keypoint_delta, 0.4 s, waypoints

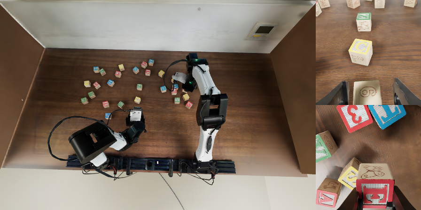R 169 851 433, -5 100 2, 39 0 92, 29. L -120 881 300, 3 39 92, 100 4 -5, 44. Camera 933, 0 93 36, 100 0 0

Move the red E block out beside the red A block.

R561489463503502516489499499 L492458496491498503499501499
